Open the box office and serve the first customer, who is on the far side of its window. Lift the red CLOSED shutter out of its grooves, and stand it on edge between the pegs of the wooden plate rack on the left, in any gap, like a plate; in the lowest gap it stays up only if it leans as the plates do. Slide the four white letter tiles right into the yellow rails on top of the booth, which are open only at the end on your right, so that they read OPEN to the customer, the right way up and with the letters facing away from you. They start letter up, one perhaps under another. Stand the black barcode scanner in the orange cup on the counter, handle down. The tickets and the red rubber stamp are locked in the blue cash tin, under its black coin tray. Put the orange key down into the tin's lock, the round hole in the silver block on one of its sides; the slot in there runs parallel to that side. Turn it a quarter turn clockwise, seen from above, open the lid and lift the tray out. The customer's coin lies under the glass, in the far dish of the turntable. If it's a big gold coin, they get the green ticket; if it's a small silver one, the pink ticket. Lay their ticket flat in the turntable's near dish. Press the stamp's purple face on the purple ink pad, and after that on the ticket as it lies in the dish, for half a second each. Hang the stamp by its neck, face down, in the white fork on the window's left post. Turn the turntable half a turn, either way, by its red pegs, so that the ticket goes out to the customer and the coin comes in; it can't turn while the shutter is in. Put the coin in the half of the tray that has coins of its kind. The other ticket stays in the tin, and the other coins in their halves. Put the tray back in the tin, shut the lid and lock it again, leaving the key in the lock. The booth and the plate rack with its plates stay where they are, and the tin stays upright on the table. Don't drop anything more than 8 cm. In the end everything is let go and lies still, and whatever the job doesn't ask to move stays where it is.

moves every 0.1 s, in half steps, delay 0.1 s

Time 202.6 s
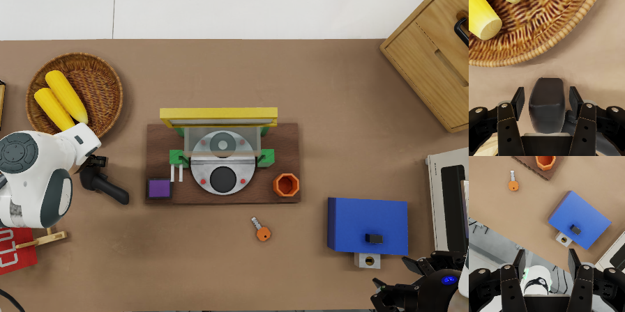C582 R562621223500600500583500555053e609585118 L398710275487599508599514492060e413589166

R508490511
R505494512
R502498513
R502500513
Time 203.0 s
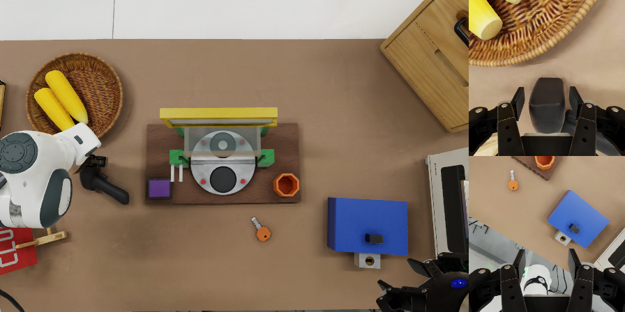C582 R563620223499600500583500555053e609585118 L398710275487599508599514492060e413589165

R500500512
R501500510
R501500510
R499500506
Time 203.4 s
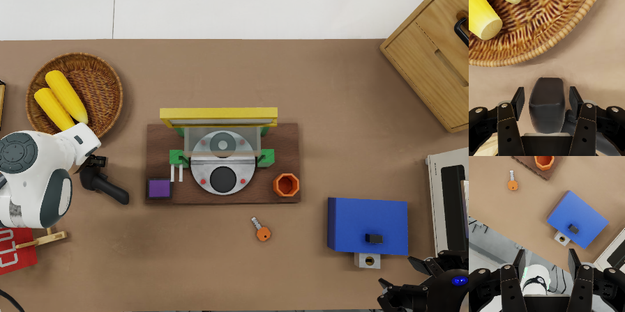C582 R563620224500600500583500556053e609584119 L398710275487599508599514492060e413589165

R498500503
hold
hold
hold
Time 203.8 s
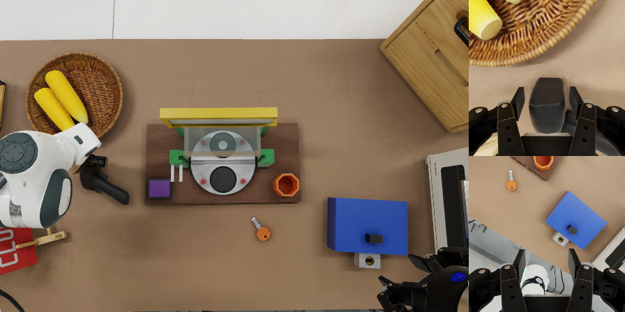C582 R563620224500600500582500557053e608584119 L398710275487599508599514492060e413589165

hold
hold
R518500517 L500500500500500500460
R535500536 L500500500500500500460
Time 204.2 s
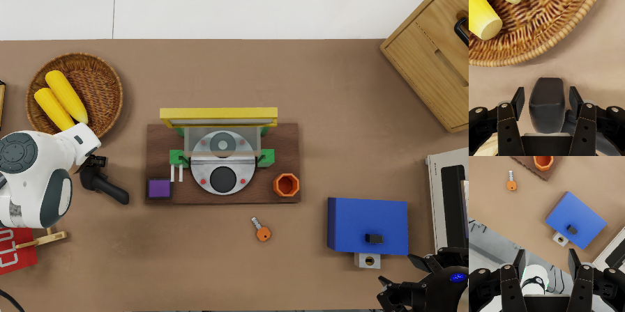C582 R563620224500600500582499557053e608584120 L398710275487599508599514492059e413589165

R554500555 L500500500500500500460
R565502568 L500500500500500500460
R569502577 L500500500500500500460
R548502561 L500500500500500500460
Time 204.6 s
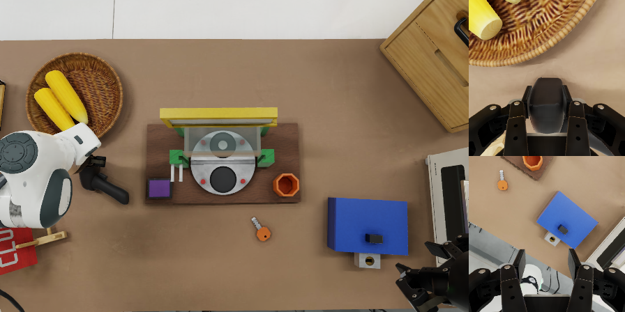C582 R571620230501600500583499556053e607584122 L398710275487599508599514492041e413589165

R547500563 L500500500500500500460
R548500566
R558498573
R547498563
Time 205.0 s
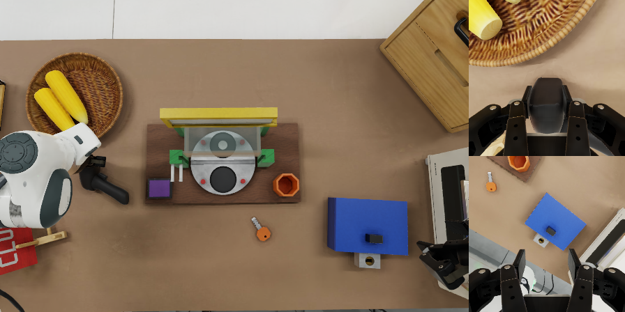C582 R580620238501600500583500556053e607583128 L398710275487599508599514492041e413589165

R550500567500500500500
R552500570
R549498564
R533500548 L500476500
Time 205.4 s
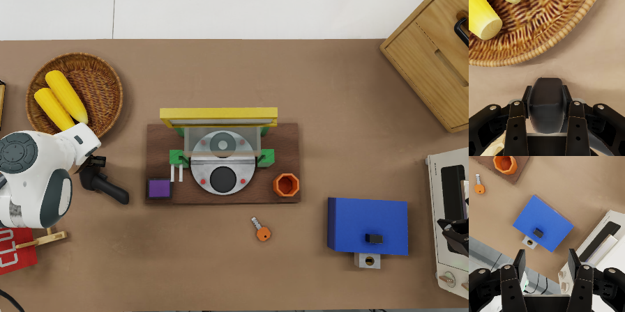C582 R588620246501600499583500556053e606583134 L398710275487599508599514492041e413589165

R516498529 L500454500
R503498515 L502424501
R498496508 L505400503
R498498503 L506404506
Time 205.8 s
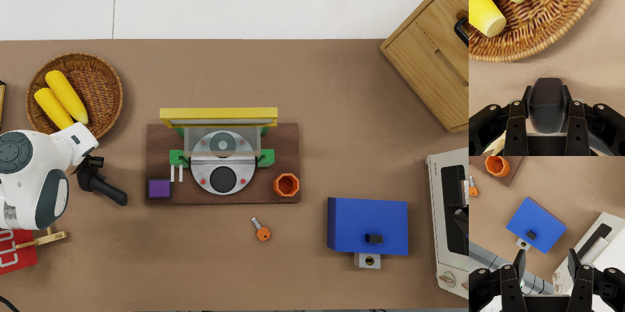C582 R591620251501600499583500556053e606583138 L398703274487599507599514492041e413588162

L521406507506504506490
L536412506510504508490
L541422504510506510490
L554430502514504517490
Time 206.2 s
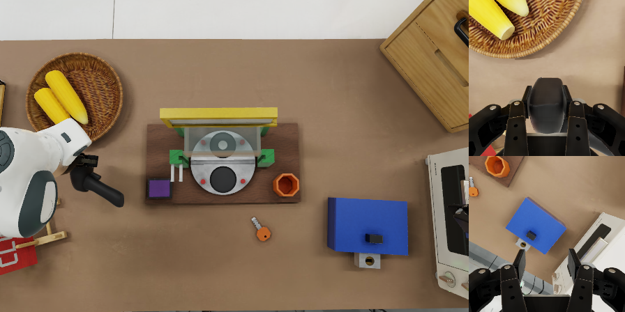C582 R591620251501600500583500556053e606583138 L403690274487599511598514490041e413585155

L562436500518504521490
L571442496520502522490
L550458496515502518490
L550458496517502519490
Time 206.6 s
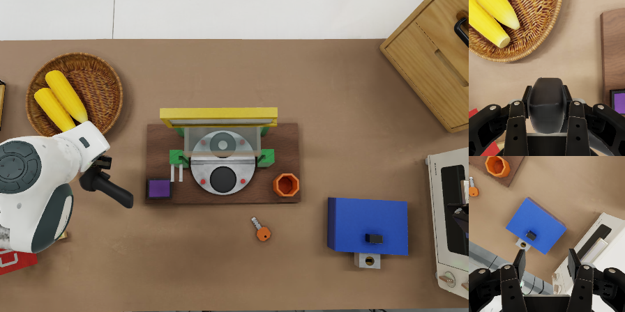C582 R591620251501600500583500556053e606583138 L414682274480596518597523488041e415584150

L549456498519502520490
L563450498522502522490
L550460500518502517490
L556456499520502518490
